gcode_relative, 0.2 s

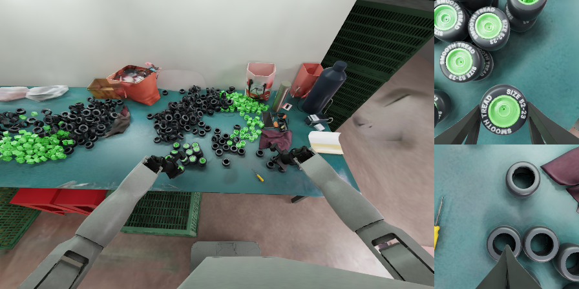R 573 -275 58, 30 34 -89, 75 -66 0, 0. L 526 275 60, 29 -35 -89, -79 -61 -1, 50. Base. Head 0 56. Camera 162 60 867, 55 0 -83, 0 -100 0

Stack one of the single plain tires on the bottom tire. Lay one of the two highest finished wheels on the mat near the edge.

T1 G91 G1 X-2.9 Y0.7 Z-2.5 A0.1 B0.2 C0.0 S0.0
T2 G91 G1 X-1.1 Y-0.8 Z-1.0 A0.0 B0.1 C-0.1 S7.8
